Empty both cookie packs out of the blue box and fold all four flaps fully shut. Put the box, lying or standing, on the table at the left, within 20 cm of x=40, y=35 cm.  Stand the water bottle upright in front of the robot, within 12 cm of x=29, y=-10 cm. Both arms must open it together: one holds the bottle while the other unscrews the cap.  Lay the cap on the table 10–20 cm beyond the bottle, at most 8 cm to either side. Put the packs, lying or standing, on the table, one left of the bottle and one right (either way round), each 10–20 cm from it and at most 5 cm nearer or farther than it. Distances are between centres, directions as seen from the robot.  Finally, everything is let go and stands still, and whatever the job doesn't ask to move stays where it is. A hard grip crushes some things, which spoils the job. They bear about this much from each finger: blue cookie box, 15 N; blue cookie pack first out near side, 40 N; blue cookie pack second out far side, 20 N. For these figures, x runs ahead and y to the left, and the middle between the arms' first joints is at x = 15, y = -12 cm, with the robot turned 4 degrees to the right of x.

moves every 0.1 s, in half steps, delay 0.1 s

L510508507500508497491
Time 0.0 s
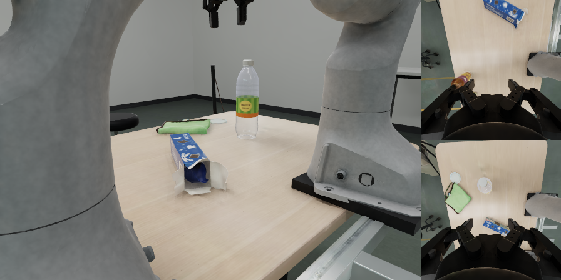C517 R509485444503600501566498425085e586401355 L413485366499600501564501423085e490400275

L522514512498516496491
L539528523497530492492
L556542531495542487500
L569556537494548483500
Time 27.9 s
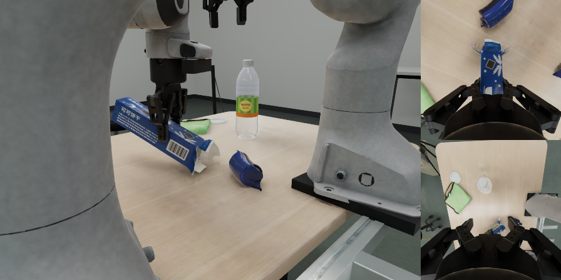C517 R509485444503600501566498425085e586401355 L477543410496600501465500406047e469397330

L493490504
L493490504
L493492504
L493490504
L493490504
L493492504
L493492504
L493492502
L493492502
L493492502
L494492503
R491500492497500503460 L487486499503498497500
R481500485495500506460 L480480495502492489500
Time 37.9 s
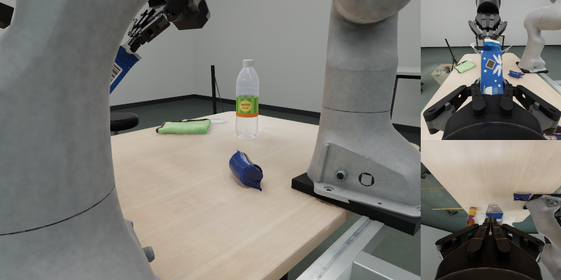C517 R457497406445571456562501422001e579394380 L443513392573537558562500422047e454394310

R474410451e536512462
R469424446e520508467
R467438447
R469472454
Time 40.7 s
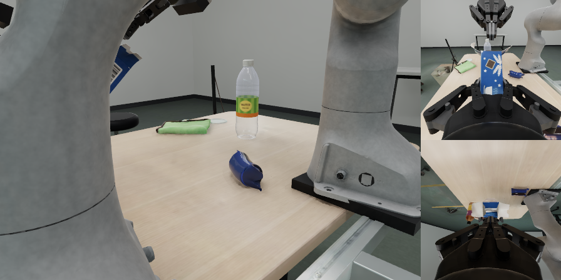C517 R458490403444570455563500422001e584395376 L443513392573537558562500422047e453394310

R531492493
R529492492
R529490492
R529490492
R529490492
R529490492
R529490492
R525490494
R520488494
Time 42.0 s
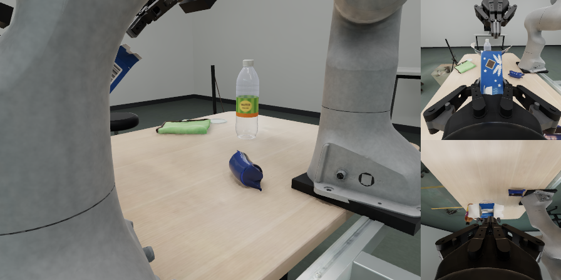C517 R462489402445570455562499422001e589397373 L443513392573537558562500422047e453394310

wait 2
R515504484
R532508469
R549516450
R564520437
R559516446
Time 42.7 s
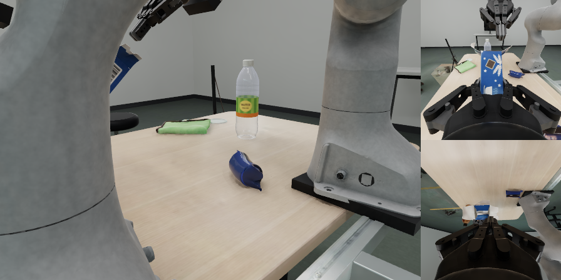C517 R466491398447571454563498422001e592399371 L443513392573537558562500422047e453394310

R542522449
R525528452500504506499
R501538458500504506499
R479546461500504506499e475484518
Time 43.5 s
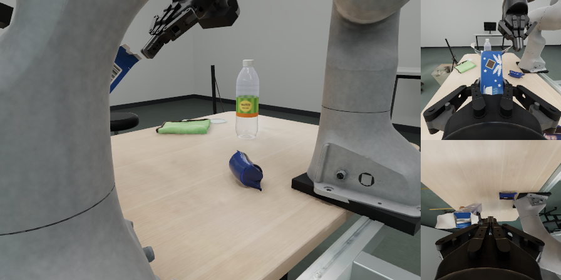C517 R472498388445570456562499422001e600403367 L443513392573537558562500422047e453394310

R430514577
R430522572
R434528562
R436536542 L511492500
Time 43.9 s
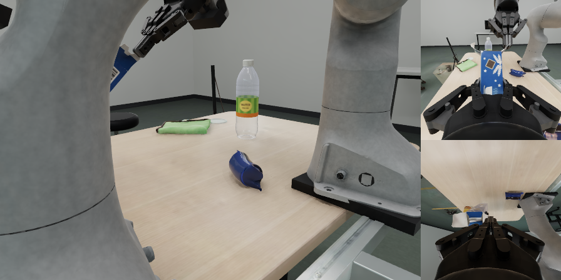C517 R466498396444570456561500421001e590398371 L441514392571539559564500423047e453394310

R439542525 L518488501503506494500
R449544513 L523486499503506494500
R459544503 L527486501504508493500
R478528506498496496499 L528486502504508493500
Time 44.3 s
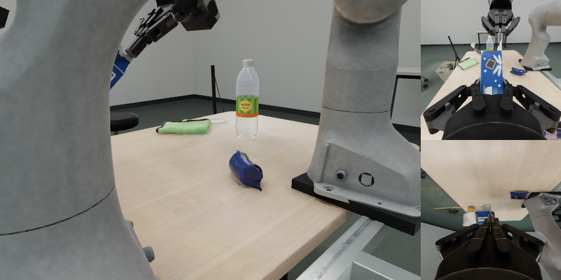C517 R461498401442569457560501420001e583395375 L440515391570540559565501424047e453394310

R492510512498494496499 L526484502504508493500
R508488524498494496499 L520484505503506494500
R518470536498494496499 L511488505503504497500
R502464551 L503494503
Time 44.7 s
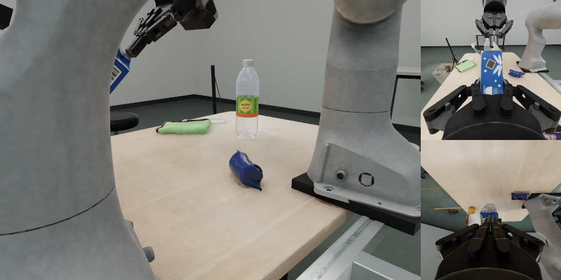C517 R462498404444571456562500421001e582395375 L443513391572538558563500422047e454394310

R481458561
R454466567
R434478570
R434494562
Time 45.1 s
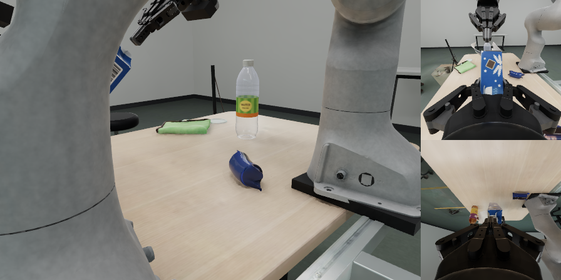C517 R461491411443570457562501421001e581395375 L444513392573537558562500422047e454394309

R424510566497498494499
R417518571497496494499
R417534556497496494499
R416546539498496496499
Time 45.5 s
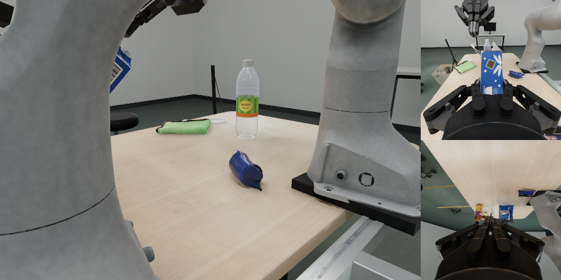C517 R454488418443570457561501421001e574393379 L444513392573537558562500422047e454394309

R427558514
R433562492
R459552470
R485538458
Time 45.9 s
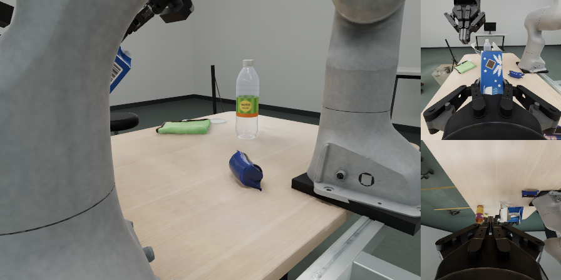C517 R447493419445571455562498422001e565392384 L444513392573537558562500422047e454394309

R511526444
R532518434
R533508441503502506499
R535504442503502506499
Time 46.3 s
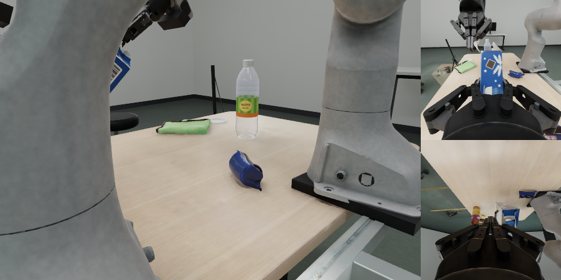C517 R449497412447571454563496423001e565392383 L443513391573537558562500422047e454394309

R531502444503502506499
R515510451503504506499
R501518458502504504499
R493516472502504504499
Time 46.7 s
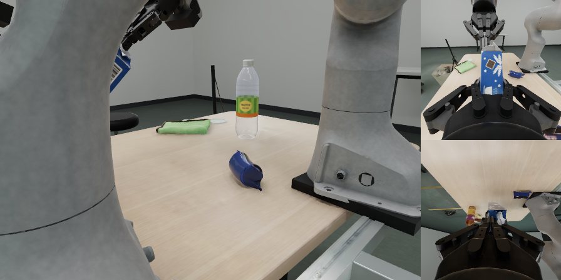C517 R454498405447571454564498423001e572393380 L443513392573537558562500422047e454394309

R491514480
R501500490
R511488497
R526462502
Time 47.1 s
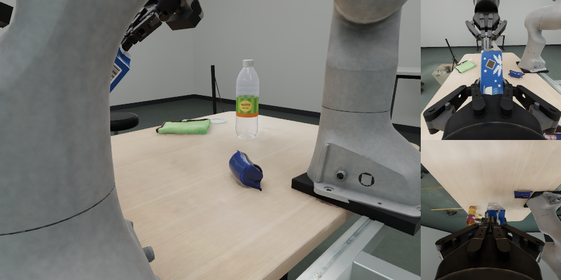C517 R454498404446571455562499422001e574393379 L443513391572537558562500422047e454394309

R540436507
R540428510
R538430509e568520451
R527456503e546516463
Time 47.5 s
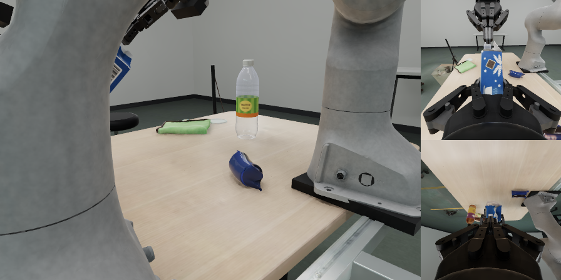C517 R458490405446571455563499422001e580394375 L443513392573537558562500422047e454394309

R517480499
R507500496
R501508496
R498508496
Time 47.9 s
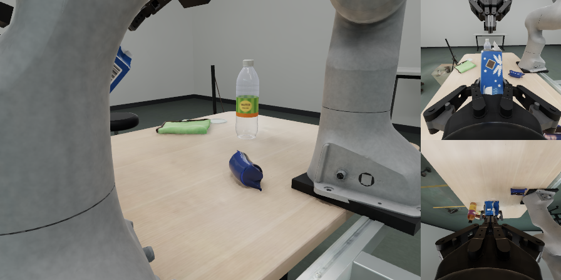C517 R461486406444570455562500422001e586396371 L443513392573537558562500422047e454394309

R496506499
R496504499
R497504500
R497504500
R497504500
R497504500
R497504500
R497504500
R497504500
R496504502
R497504503
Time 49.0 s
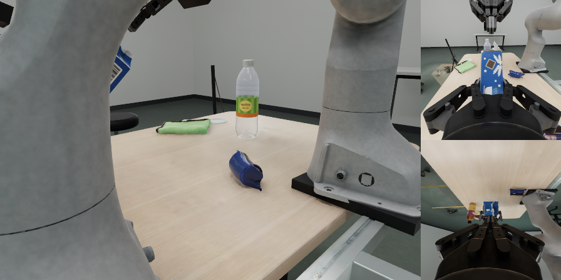C517 R461486405445570455563499422001e586396371 L443513392573537558562500422047e454394309

R497504503
R497504503
R508516494
R519528482
R533542471501502501499
R541548462
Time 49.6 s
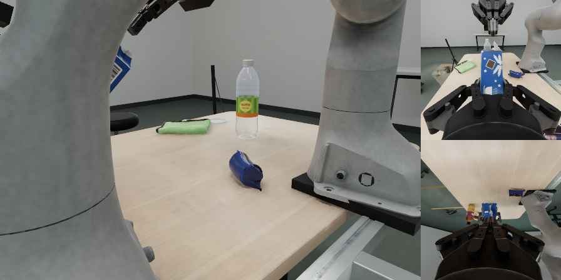C517 R462488405446571455563498422001e586396371 L443513392573537558562500422047e454394309

R526546461503504508499
R506542462502502510499
R482532478502502510499
R463526493503500508499
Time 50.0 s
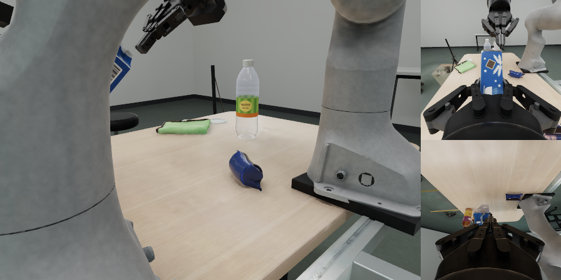C517 R467496400446572455562497421001e588397369 L443513392573537558562500422047e454394309

R453522503502500507499
R448528509
R446532505
R448532500
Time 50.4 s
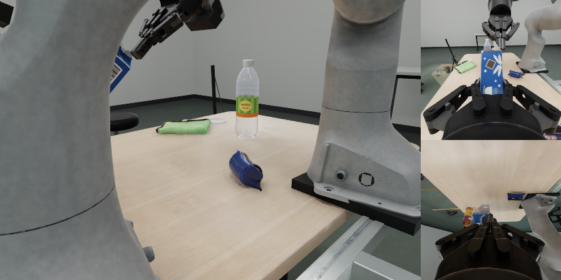C517 R464499399444571456561499421001e585396372 L443513392573537558562500422047e454394309

R456526500
R465518500
R480500509
R492484517
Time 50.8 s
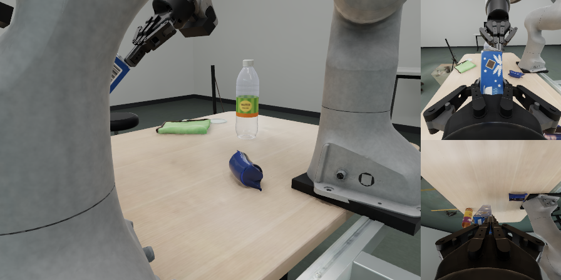C517 R461502398445571456562498421001e580394375 L443513391573537558562500422047e454394310

R498464526
R505446532
R502424532
R497408530e539514468
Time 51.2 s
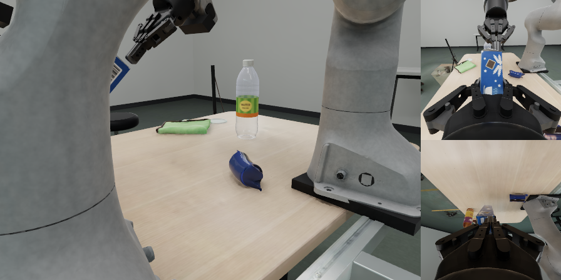C517 R462500401446572457562499421002e581395374 L443513392573537558562500422047e454394310

R495412523e534512469
R495424517
R495450509
R496472502
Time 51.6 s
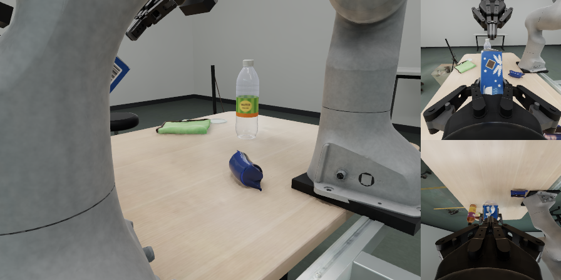C517 R461489405444570456561500421002e584396370 L443513392573537558562500422047e454394310

R497484497
R497490497
R499490499
R499490499
R499490499
R499490499
R499490499
R497490500
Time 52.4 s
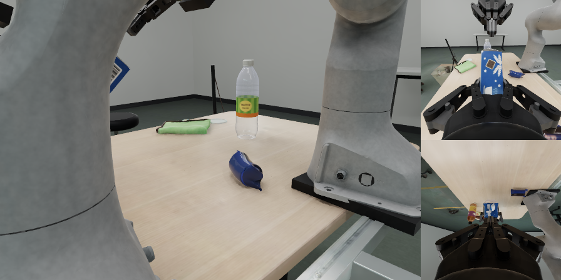C517 R461488405444570456561500421002e585396370 L443513392573537558562500422047e454394310

R497490500
R499492501
R500494500
R500496500
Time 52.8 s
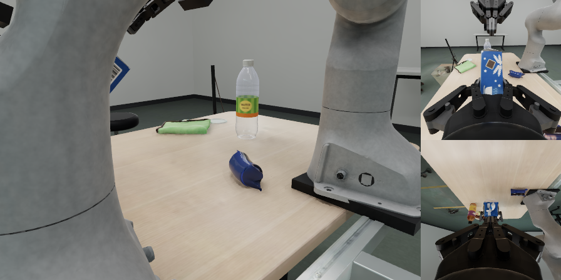C517 R461487405444570456562500421002e585396370 L443513392573537558562500422047e454394310

R500496500
R500496500
R500496500
R500496500
R500496500
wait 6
R501520493
R501540484
R499560477
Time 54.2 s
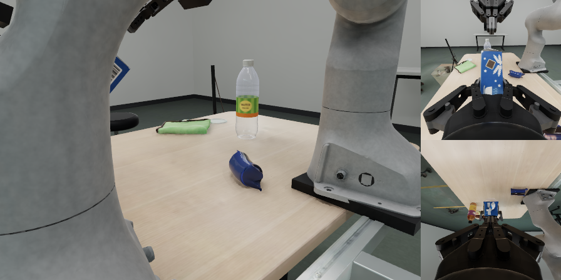C517 R461487405444570456562500421002e585396370 L443513392573537558562500422047e454394310

R496570472
R492572473
R488562481
R483556486
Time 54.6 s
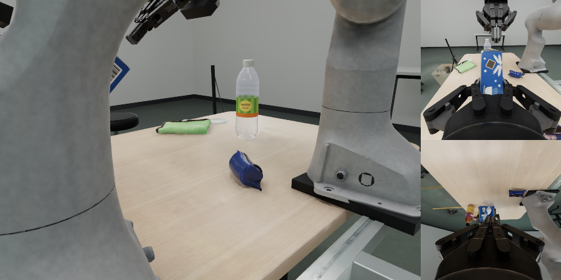C517 R462493401444570455562499421002e585396370 L443513392573537558562500422047e454394310

R480550489
R481542494
R480542495
R479540494
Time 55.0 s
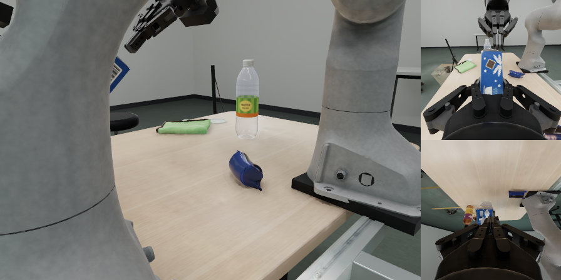C517 R462496399444570455562499421002e583396371 L443513392573537558562500422047e454394310

R479538494
R477540492
R477540492
R476538494
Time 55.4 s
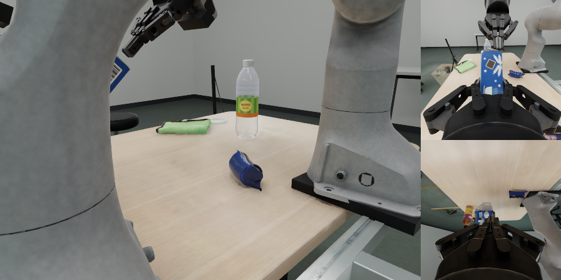C517 R461498398444570455562499421002e582395373 L443513392573537558562500422047e454394310

R479534496
R482530499
R482526502
R482524502
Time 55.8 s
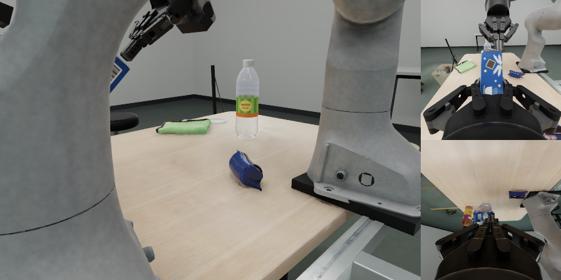C517 R460500397444570455562499421002e580395373 L443513392573537558562500422047e454394310

R482524502
R482524502
R482524502
R484524502
R489518500
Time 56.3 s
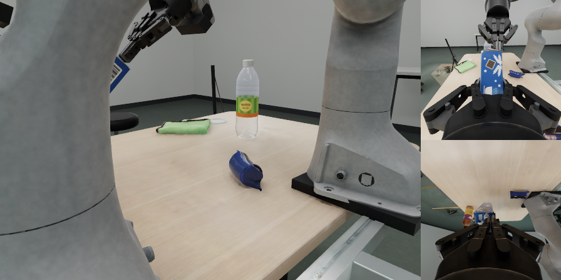C517 R459501398443570456562500421002e579394374 L443513392573537558562500422047e454394310

R493512502
R496506502 L503496503
R497504503 L503494503
R497504503 L504494501
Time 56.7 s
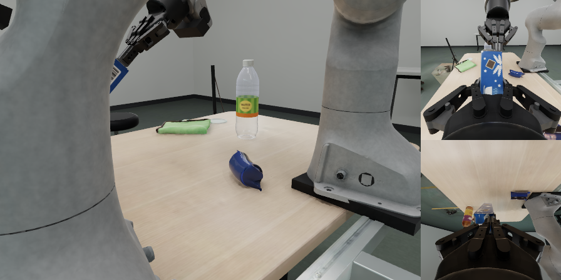C517 R458502398444570456562500421002e577394375 L443514391572538558563500422047e453394310

R499504501 L504494501
R499504501 L504494501
R499504501 L504494501
R499504501 L504494501
R499504501 L504494501
R499504501 L504494501
R499504501 L504494501
R499504501 L504494501
R509488511 L506494500
R521472522 L506494500
R521446533 L506496500
R521418545 L506496500
R518404542
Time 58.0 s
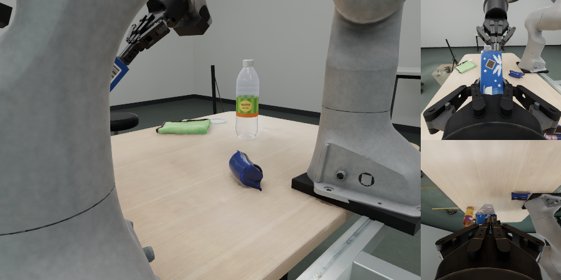C517 R458501400445571456562501422002e577394375 L443513392573537558562500422047e453394310

R517400535 L497504497
R522424518 L494506497
R527450503 L493508496
R530470495 L493508496
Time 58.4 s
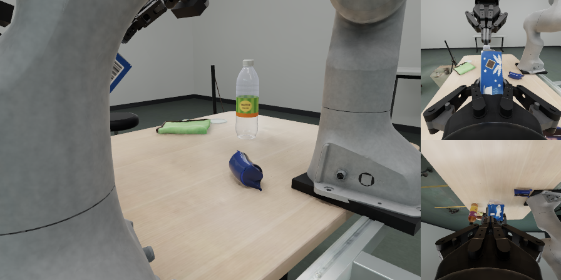C517 R456491406443570457562501421002e579394374 L444512392574535557561500421047e453394310

R532478492 L493508496
R531480493 L493508496
R531478493 L493508496
R531480493 L493508496
R531478493 L494506497
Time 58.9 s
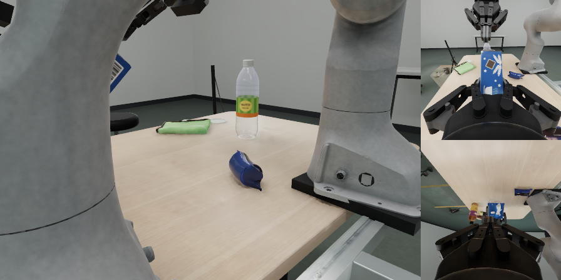C517 R456490406443570457562502421002e579394373 L444512392574536557562500421047e453394310

R531478493 L497504497
R531480493
R532478495
R531478493
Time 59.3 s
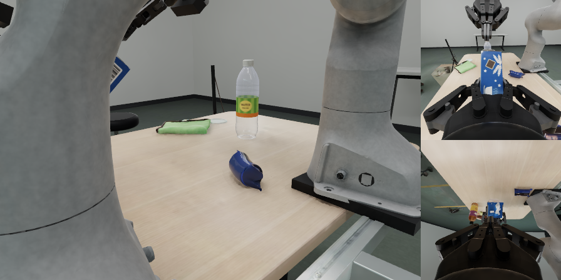C517 R456490406443570457562502421002e579394373 L443513392573537558562500422047e453394310

R531478493
R531478493
R531478493 L503498497
R531478493 L503498497
R528478496 L503498497
R523480496
R517484497
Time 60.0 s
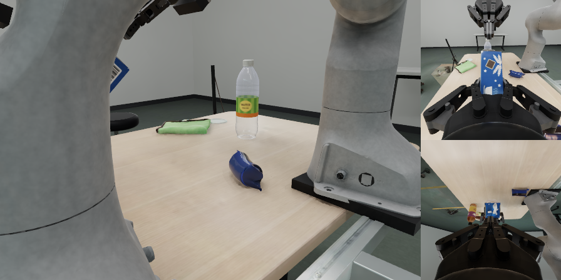C517 R458489406445570455562499422002e581395372 L443513392573537558562500422047e453394310

R511488497
R508490497
R507492498
R507492498
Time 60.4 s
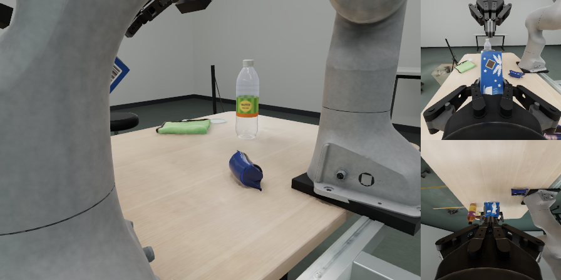C517 R459489405444570455562499421002e582395372 L443513392573537558562500422047e453394310

R507492498
R506490500
R506490500
R506490500
R506492500
R506494500
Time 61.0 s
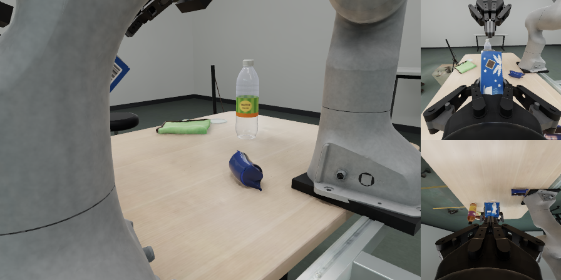C517 R459488405444570456562499421002e583395371 L443513392572537558562500422047e454394309

R504494498
R504496498
hold
hold
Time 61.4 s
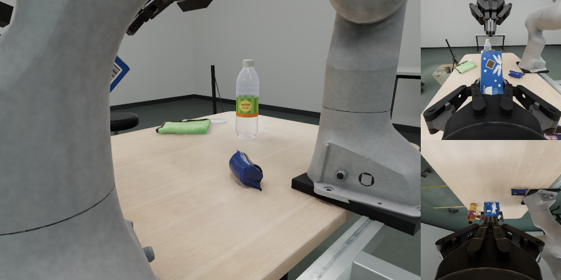C517 R460487405444570456562500421002e584396371 L443513392572537558562500422047e454394309

hold
hold
hold
R516502518503500494540 L484512485495502506500
R534504534507500490540 L468522467491502513500
